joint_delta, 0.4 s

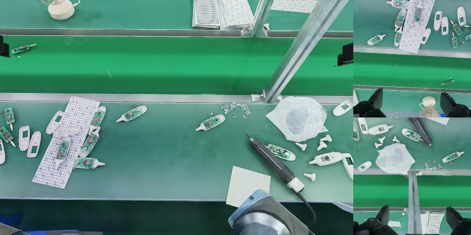R joints 46 -128 111 -94 -70 -41, 370 -346 423, 47 2 -88, -1 100 2, 88. L joints 73 -127 112 -104 -82 -14, 375 364 438, 50 0 -87, 0 100 0, 87. Camera 73 2 770, 45 0 -89, 1 -100 0

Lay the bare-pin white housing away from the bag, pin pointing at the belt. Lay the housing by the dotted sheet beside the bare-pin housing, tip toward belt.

R496533552522485305496 L487572549443428619497
